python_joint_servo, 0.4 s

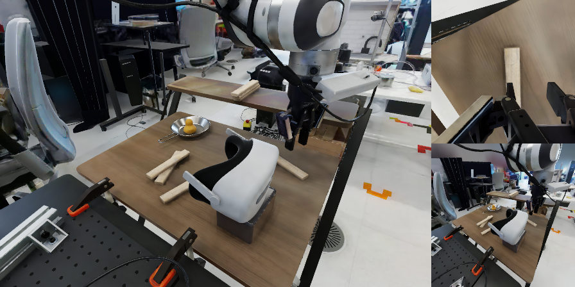R joints -22 45 9 -88 -9 131 -78, 672 -186 97, -4 0 -100, -93 37 3, 40. Camera 196 -318 404, 65 52 -55, 60 -80 -4
arm.servo_j([-0.390, 0.788, 0.152, -1.540, -0.149, 2.289, -1.367])
arm.gripper.move(0.040)

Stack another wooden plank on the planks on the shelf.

arm.servo_j([-0.413, 0.837, 0.165, -1.503, -0.152, 2.334, -1.430])
